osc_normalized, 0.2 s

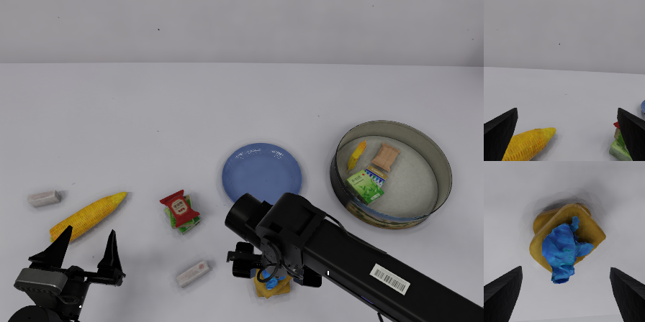R 183 -61 104, -2 -1 -100, -11 -99 1, 72. L 239 284 142, 99 -11 1, -11 -99 9, 88. Camera 16 -1 788, 52 1 -86, 2 -100 0

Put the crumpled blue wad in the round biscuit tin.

[0.000, 0.001, -0.101, -0.003, 0.002, -0.006, -0.67, 0.000, 0.000, 0.000, 0.000, 0.000, 0.000, -1.00]
